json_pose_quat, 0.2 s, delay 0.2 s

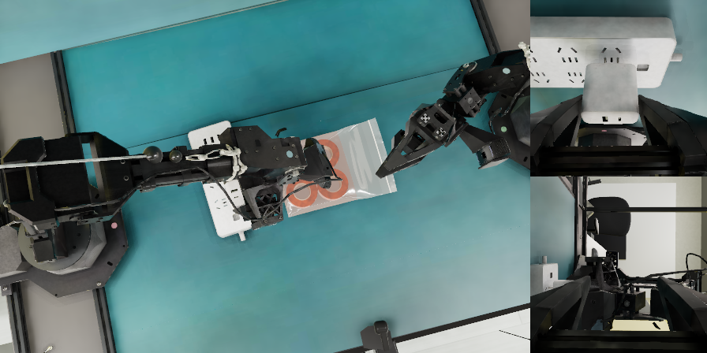R -43 -97 197, -52 85 -1, -1 0 100, 60. L -4 147 77, -2 45 -89, -100 -6 -1, 47. Camera -162 123 980, 19 -4 -98, -24 -97 -1
{"right": {"position": [-0.043, -0.097, 0.197], "rotation": [0.187, 0.195, -0.683, -0.679], "gripper": 0.060}, "left": {"position": [-0.004, 0.147, 0.077], "rotation": [0.161, -0.710, 0.665, 0.165], "gripper": 0.047}}

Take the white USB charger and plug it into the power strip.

{"right": {"rotation": [0.187, 0.195, -0.682, -0.679], "gripper": 0.061}, "left": {"position": [-0.004, 0.147, 0.074], "rotation": [0.162, -0.710, 0.665, 0.165], "gripper": 0.002}}
